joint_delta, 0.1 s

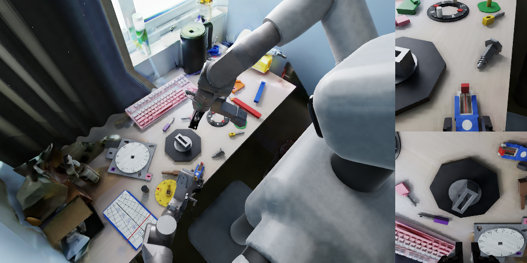R joints 121 17 -120 -106 -14 -34 52, 387 -5 200, 27 9 -96, -50 86 -6, 10. L joints 2 62 49 -110 -28 -4 -20, 287 70 17, 31 -85 -43, -94 -35 0, 36. Camera 91 256 798, 37 -36 -85, -69 -72 0

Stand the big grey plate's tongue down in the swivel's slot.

R500500500500500500500499 L500504499495497503501506
